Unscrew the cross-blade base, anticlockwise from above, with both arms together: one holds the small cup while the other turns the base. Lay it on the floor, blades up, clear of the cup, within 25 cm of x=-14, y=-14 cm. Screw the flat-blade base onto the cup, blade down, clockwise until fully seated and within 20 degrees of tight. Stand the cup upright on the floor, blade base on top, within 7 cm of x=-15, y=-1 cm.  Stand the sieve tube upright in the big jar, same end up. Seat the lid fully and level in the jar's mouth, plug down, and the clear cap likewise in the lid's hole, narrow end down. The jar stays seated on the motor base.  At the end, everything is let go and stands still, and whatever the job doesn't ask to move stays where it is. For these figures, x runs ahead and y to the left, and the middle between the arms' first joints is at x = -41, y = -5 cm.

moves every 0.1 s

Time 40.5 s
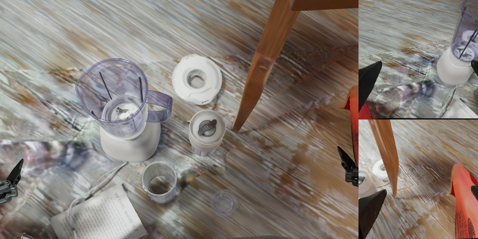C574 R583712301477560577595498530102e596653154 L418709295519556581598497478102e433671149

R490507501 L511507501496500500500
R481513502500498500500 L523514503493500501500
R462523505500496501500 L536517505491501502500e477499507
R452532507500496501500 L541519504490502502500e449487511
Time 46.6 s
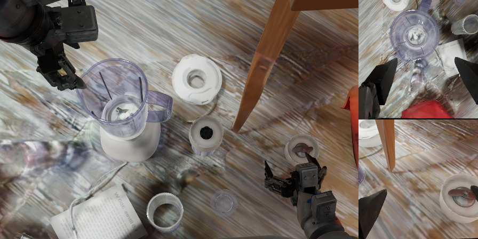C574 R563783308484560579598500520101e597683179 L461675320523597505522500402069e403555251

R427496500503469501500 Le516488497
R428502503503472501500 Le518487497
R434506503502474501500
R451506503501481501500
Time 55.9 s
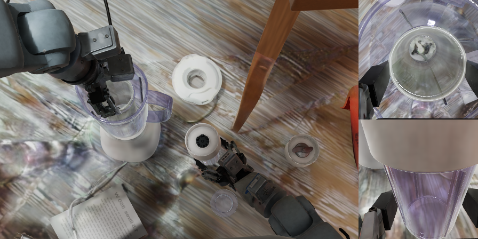C574 R513792312439550561565488575068e592698206 L468729327523597505522500402077e409583286

R478458444500481475490 L501508500501500500514
R477458446501481477490 L500503501501500500510
R484468458501486482490 L500501500500500500507
R486475469500490488490
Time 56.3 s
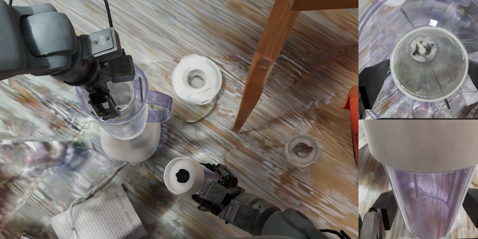C574 R508781293445569548540471587068e605688199 L468730327523597506522501403086e409583286

R491486485500495495490 L500487499
R495492496 L500472499
R499497500 L501452501e486475476
R499498500 L501440501e485470469
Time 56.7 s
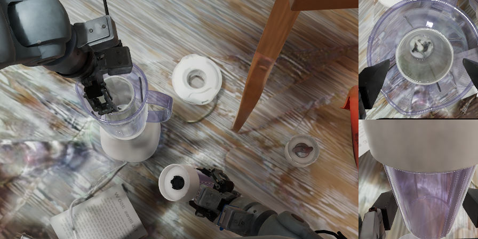C574 R506779290446570547537470588068e607687199 L468717327523597505522500403086e407577280

R499498500 L506450492504507498500
R500498501 L509466482507512498500
L515490459510522496515
L521503448514530494515
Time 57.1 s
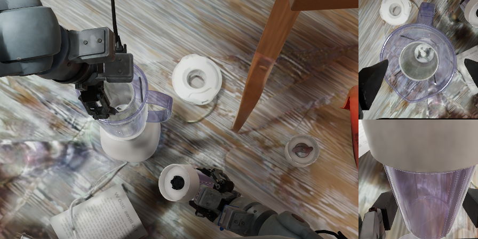C574 R506779290446570547537470588068e607686199 L473706319529595513499514401093e401570270

L522518436513532494512
L521524437513532494500e479520499
L518538439512532494500e484533514
L517549442512532494500
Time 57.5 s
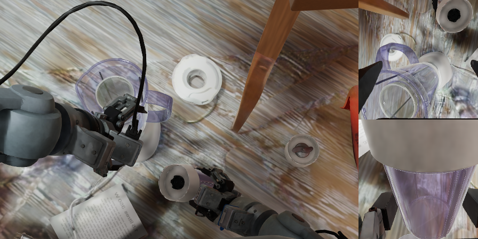C574 R506779290446570547537470588068e607686199 L482717299543588518456538418101e396578272

L514557451509530495500
L513559459507530496500
L508548476505522498500
L505536486503515499500e510534521
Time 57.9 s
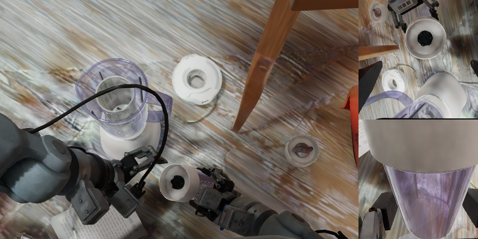C574 R506779290446570547537470588068e607686199 L487737285552585509432548444101e403593287

L503517496502507500500e501519508
L501506499
hold
hold
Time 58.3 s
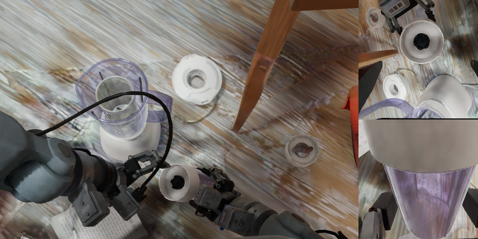C574 R506779290446570547537470588068e607686199 L488739285553585508430548448101e404598289

hold
L508512502
L517524505
L526538505
L530546506
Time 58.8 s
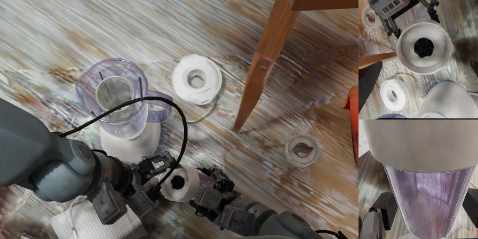C574 R506779290446570547537470588068e607686199 L495750286552585508430548447101e409608294

L524539503e515546512
L517528504e507534505
L509514503500500499468
L503505502500501499468
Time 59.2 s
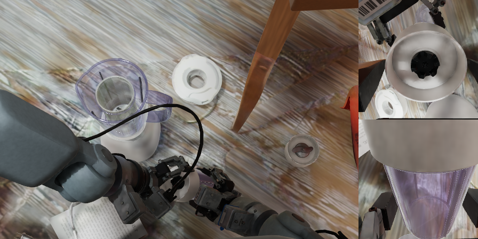C574 R506779290446570547537470588068e607686199 L501760287553585507430548447094e413620298

L501501501500501500475
L500501501500500500488
L499501501497496500488
L499501501495491500488
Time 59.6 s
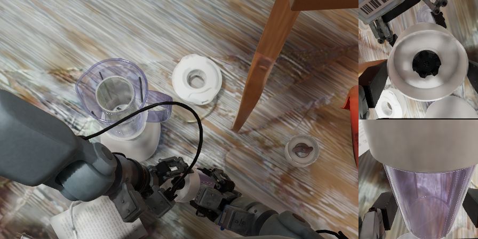C574 R507779290446570547537470588068e607686199 L501760287553584507432547444082e412621297

L499500501490482499490
L499500501486477499490
L500500501484474498490
L500500501483473498490e472521482
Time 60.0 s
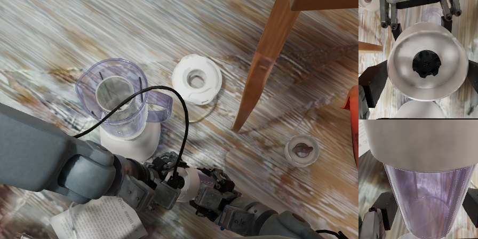C574 R507779290446570547537470588068e607686199 L501760287553585507453536420082e405625293

L500501501484474498490e472522480
L501500501484474498490
L500500501484474498490
L500500501484473498490
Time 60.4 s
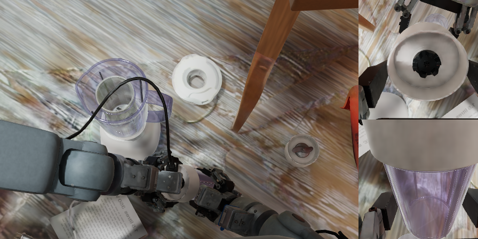C574 R506779290446570547537470588068e607686199 L501760287553585507494512401082e395634285

L500500501484473498490
L500500500484474498490e481522478
L500499500484474498490e482523477
L500499500483473498490
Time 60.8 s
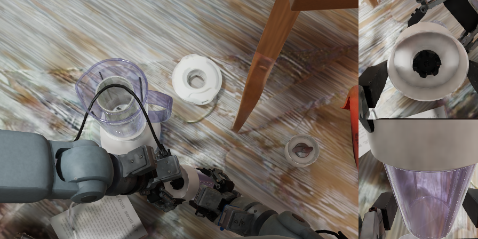C574 R506779290446570547537470588068e607686199 L501759287553585507527491404082e388641277

L496493500486478499490
L492487500490483499490
L489482500495490499490
L488480499498496500490
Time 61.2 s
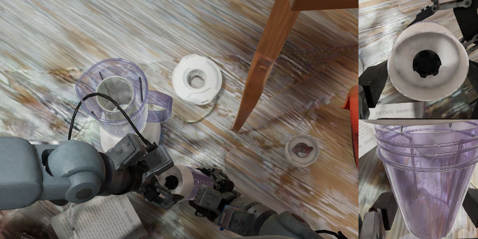C574 R506778290446570547537470588068e607686199 L497755287552585507551476417082e382641270

L492483499
L497486500
L498493500
L500497501
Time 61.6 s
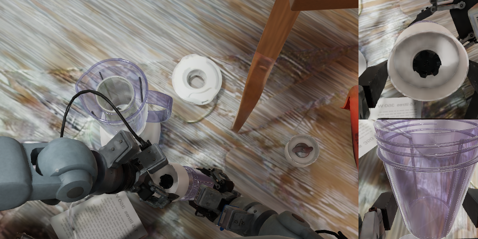C574 R506778290446570547537470588068e607687199 L495751287552585507551476417082e380638268

L501499500
hold
R493505505499499507490 L500492500500500499490
R486510510498498514490 L500486500500500498490
R480522518497498523490 L504476500500500492490
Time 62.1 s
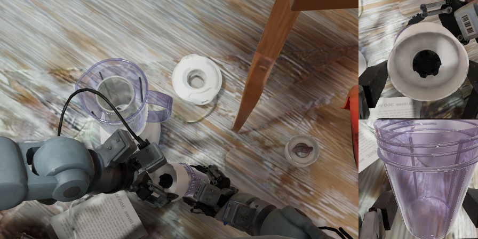C574 R500779293434560544539478589068e603690202 L495747286555583507550474417082e378636266

R475531523496498530490 L509470499500500486490
R481541522495499527490 L512474501500499482490
R487547518495499521490 L514479500500499480490
R494540508497499511490 L514487500499498480490
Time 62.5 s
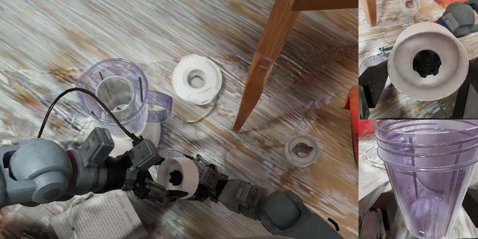C574 R491791301415534540541498591068e589701215 L501736286575566508542462418082e373636258

R500532502498500503490 L514491500499498481490
R502517498498500501534 L514494499499499481490e500520491
R499507498499499501534 L514494500499499480490e503524493
R499502499500499500528 L515496501499498480490
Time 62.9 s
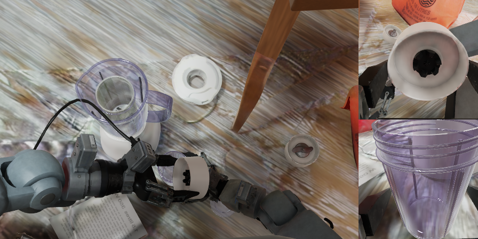C574 R491797302414533539541500591095e584703220 L508732286591541509530451418082e374643255

R499501498500499500511 L516497501499498480490
R508494493498500497500 L515498500499499481490
R517487488496500494500 L513500501499499484490
R531473480492503494500 L509501501499499488490
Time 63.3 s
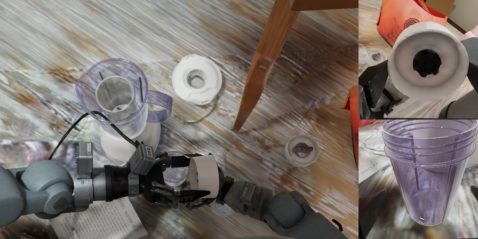C574 R497795298417540538543503590101e591699214 L514729286598516510517444419082e379653257

R538462476489506495500 L507501501499499492490e508520497
R540455470484510501500 L503502501500499496490e503512495
R537451468481515508500 L502500501
R532456465478520514500e522461447
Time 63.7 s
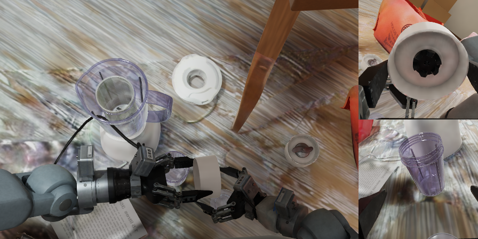C574 R514778288423547542558527577101e608685197 L515730286599511511515443419082e380658257

R528460465476523519500e510463447
R523463469475524521500
R521466474476524521500
R514462480475522522500
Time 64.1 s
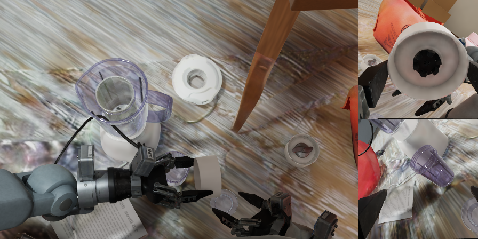C574 R524764278426542552564568536101e610671179 L516730286599511511515443419082e380658257

R511460483474521523500
R508455491474519523500
R505454493473518524500
R501450499473516524500
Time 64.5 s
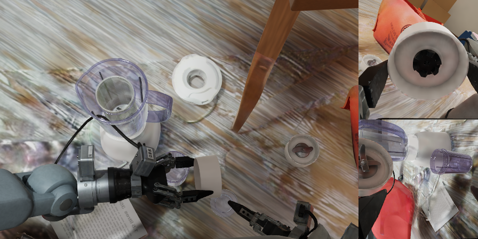C574 R527747274428540556540591487101e610659168 L516730286599511511515443419082e380658257

R499449500473515525500
R497449504475513523500
R496453505476512521500
R496463505483508516500e524475511
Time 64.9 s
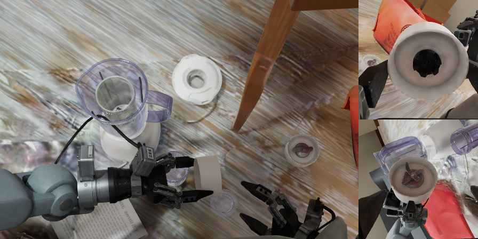C574 R527728276426538556504585448101e610650163 L516730286599511511515443419082e380658257

R496474503490504510500e531477519
R497490499495501504500
R497497498
hold
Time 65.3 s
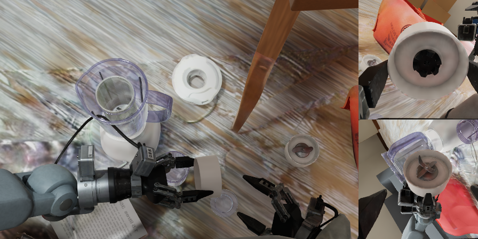C574 R526723277425537556498582443101e617645168 L516730286599511511515443419082e380658257

hold
R490506506
R479511513500499500500
R468515523e496543520
R463518528e489552523
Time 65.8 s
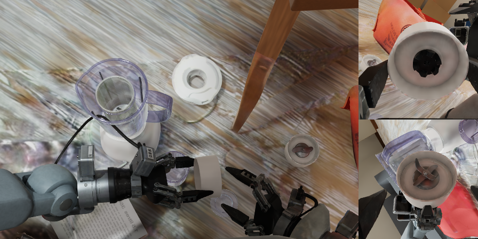C574 R517728283425537555498582442101e615656172 L516730286599511511515443419082e380658257

R469514523
R478510517
R490506509500500500473
R496503504500500500473
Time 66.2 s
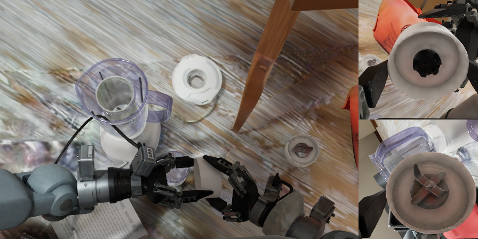C574 R509731288425537555498582443091e611668176 L516730286599511511515443419082e380658257

R500502501500500500479
R500501501500500500488
R500501501500500500488 L500500500500500500520
R500501501500500500488 L499500500500500500520
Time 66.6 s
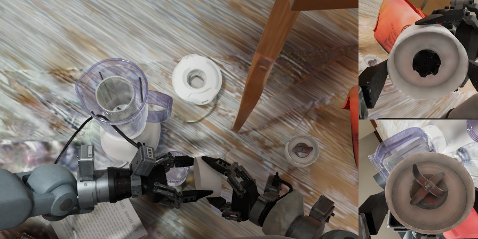C574 R509732288425537555498582442087e611668177 L516730286599511511515443419089e380658257

L499500500500501500517
L499500500500500500506
L486499500
L472498499
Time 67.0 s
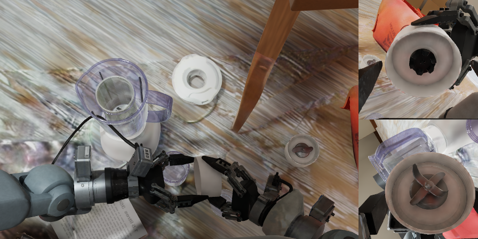C574 R509732288425537555498582442087e611668177 L513729285599510510514443419101e379657255

R510500495501499497490 L467500498500500502500
R520500491503498494490 L470502498e485489481
R526515498509493484490 L489518496503502511500e492494488
R526531507514489476490 L504536495505502521500
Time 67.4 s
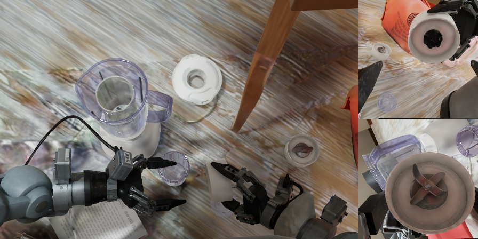C574 R515734286426542553510585448087e615664177 L503733284598519510518446418101e375653250

R524544520517487471490 L520545492508504527487
R519550525517486469490 L528554489510505531487
R516552527518486468490e496527526 L529558486511506532490
R516552527519486469490e493527524 L525560484511507532500e535535524
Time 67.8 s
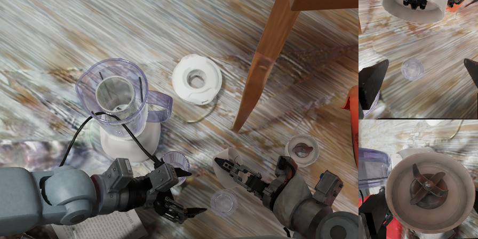C574 R524756297440559554561578483087e615672188 L513760281577563510534473410088e383658261

R515550525518486469490 L519559485511507531500e541542519
R516549524518486469490 L518555487511506528500
R515546523519485469490 L512542490509505520500
R516547521519485469490 L506532493506504514500
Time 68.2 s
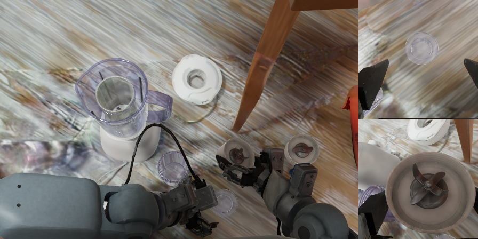C574 R530775307456566561589543518087e612681198 L519779278551584516533498405088e399672268

R515551520518486470490 L499519496502501508500
R515557519517486471490 L500507498
R512555513511490479490e475525517 L498503500e504495509
R510551508506495486490e474522512 L498501501e505493511
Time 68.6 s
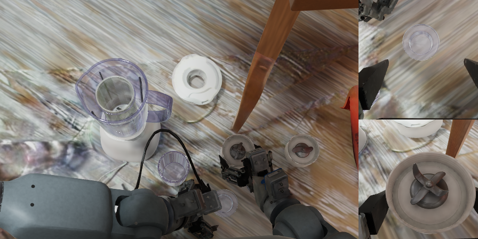C574 R534795314467564569592505539087e605690206 L519782277547587516532500405088e403674270

R507535503503498493490
R506524501501499497490 L498501500
R504511501501500499516
R500504500500500500516 Le505493511
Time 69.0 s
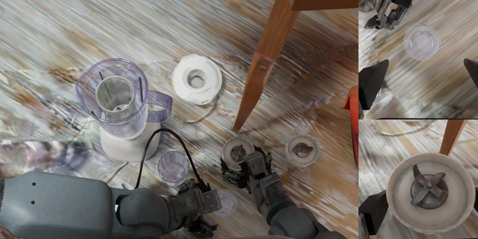C574 R536803315469564570592500540092e600694208 L519783277547587516532500405088e404674271

R499501500500500500513 Le505493511
R500501500500500500505
R501486498
R502472497
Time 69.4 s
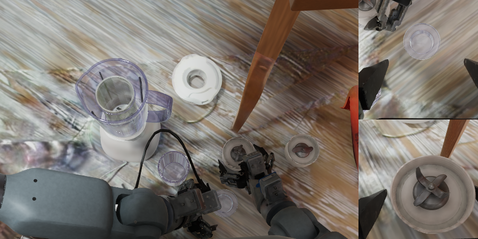C574 R536801314470564570592500540101e602692207 L519783277547587516532500405088e405672273

R501448499
R498431501
R495421504503500501500e523475480 Le505494509
R493420506503500501500e517478481 Le506493510
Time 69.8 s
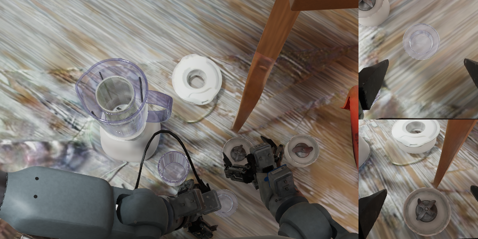C574 R536776314470564571592499539101e611684202 L519783277547587516532500405088e406671275

R490427508502500500469
R488430513502500501469
R478457517500501502476
R472482521499501501493
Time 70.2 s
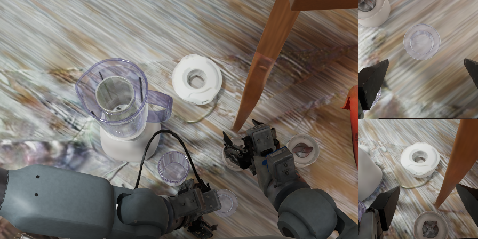C574 R532756318471564571592499539071e613681201 L519783277547587516532500405088e406671276

R464517525497501501500 Le505495507
R462541528496501501500 Le505495508
R464553534493499498500
R466552540490497496500
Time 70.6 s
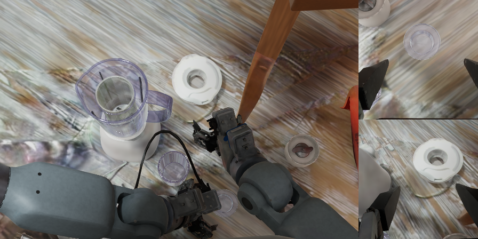C574 R514770330471570565592502539071e596697216 L519783277547587516532500405088e407669277

R473538551488493493500
R478528554485491491500
R488513548489492492500
R493506537492493494500
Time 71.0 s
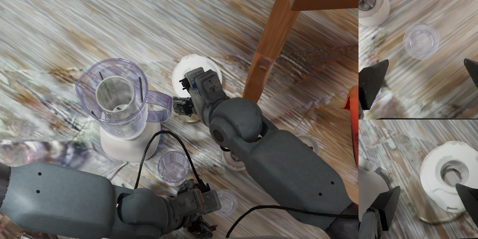C574 R503779348470582548587503549071e587699245 L519783277547587516532500405088e407669278

R503506518496496495500e514477551 Le504496505
R507502509500499496500e506490520 Le504497505
R503503499
R501502499
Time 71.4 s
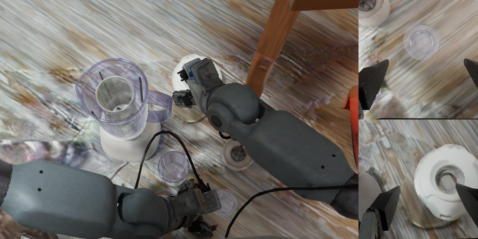C574 R504780351473584547586500551071e589694256 L519783277547587516532500405088e408668279

hold
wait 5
R498512503499499500500
R495525507
R494539511
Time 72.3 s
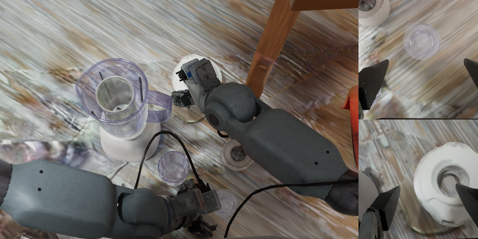C574 R502786353472584546586500551071e586695259 L519783277547587516532500405088e408668279

R494547513e477498523
R497540510e481496522
R502529509
R501515505500499500462
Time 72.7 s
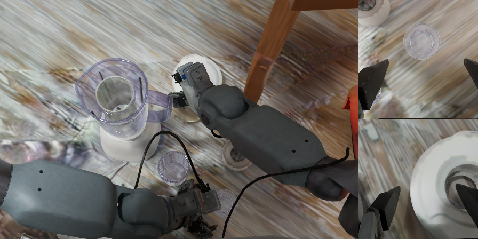C574 R500799357472585546586500551066e579694265 L519783277547587516532500405088e408668279

R501506502500499500462
R501501501500500500472
R500500500500500500488
R499500500500500500489
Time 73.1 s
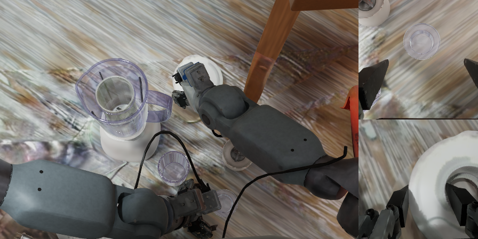C574 R501800357472585546586500552046e579694265 L519783277547587516532500405088e408668279

R499500500500500500488
R500485501502500500490
R502471501503499501490
R503447504508498505490e538487494
R505432507512498507490e547483490
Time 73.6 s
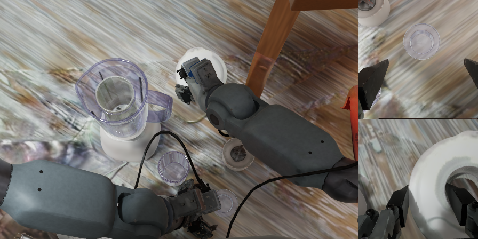C574 R504787359469580551585499552046e588691263 L519783277547587516532500405088e408668279

R501423503511496506490
R494420499509496506490
R489419494507496504490
R487421490504496502490
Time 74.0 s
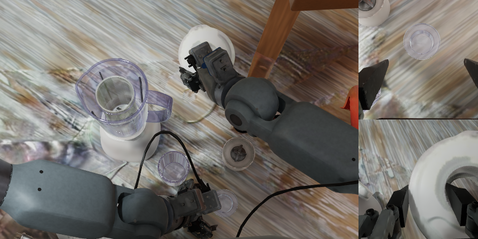C574 R504758358463573557583498556045e602684261 L519783277547587516532500405088e408668279

R481422487502495501490
R481421488502495500490
R480422486501496499490e518453541
R479422485500495497490e517436555
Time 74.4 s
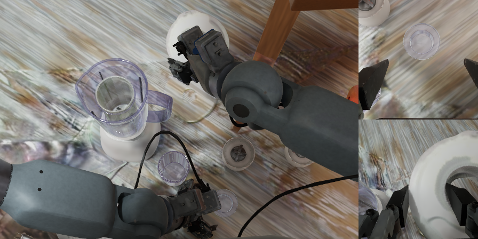C574 R498733352461574555581499559045e608675267 L519783277547587516532500405088e408668279

R477424483499495496490
R476427480498497496490
R473444478497499496490e483458542
R471457478496501497490e473470538
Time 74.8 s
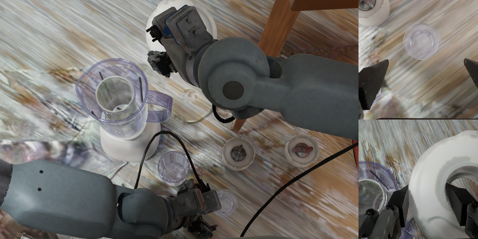C574 R488705342465580549580498560045e603654288 L519783277547587516532500405088e408668279

R468485473494505497490
R464503471493507498490
R468515472494504499490e465496522
R477515482e477490516
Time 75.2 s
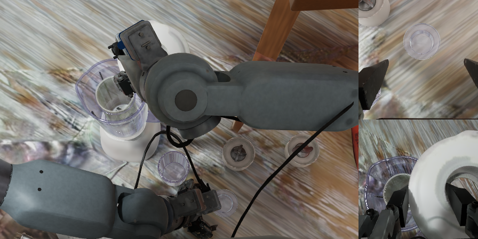C574 R476706331470584545584501555045e589652298 L519783277547587516532500405088e408668279

R490508493
R496503497
R500499502
hold
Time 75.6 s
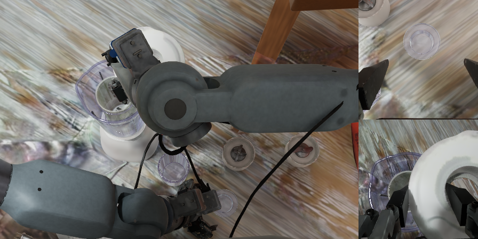C574 R474708330471585545584500555045e586650300 L519783277547587516532500405088e408668279

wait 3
R490500496
R479501492
R466502485499500500490e465490517 L507512503500498500500
R460504482e458486519 L513523506500496500500
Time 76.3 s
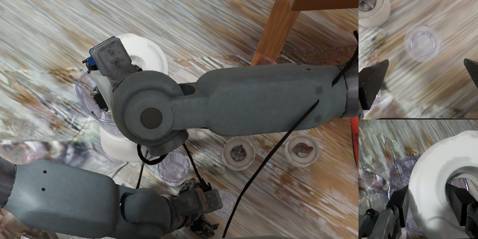C574 R464708326470585544584501554045e578649303 L521785278547587517534500406088e411670279

R467502487499499499490 L519537508
R477503491 L521544510
R490505497e487486507 L516537509
R496508498e495482506 L509528508e515520488
